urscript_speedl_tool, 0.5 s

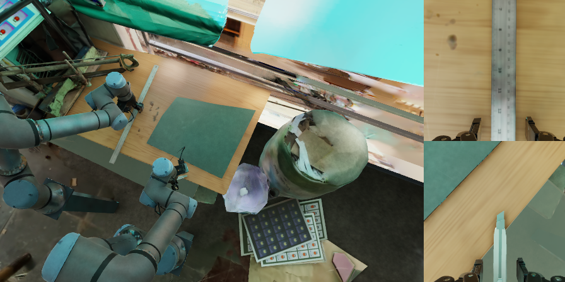R -192 1251 195, 0 100 0, 31 0 -95, 42. L -431 1256 589, 0 100 0, -95 0 31, 54. Camera 1273, 0 95 30, 100 0 0

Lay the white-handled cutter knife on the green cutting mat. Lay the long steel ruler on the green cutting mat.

speedl(in_tool([0.001, -0.001, -0.001, 0.00, 0.00, 0.00]), a=5) # right
rq_move(143) # right
speedl(in_tool([0.001, 0.000, 0.000, 0.00, 0.00, 0.00]), a=5) # left
rq_move(108) # left
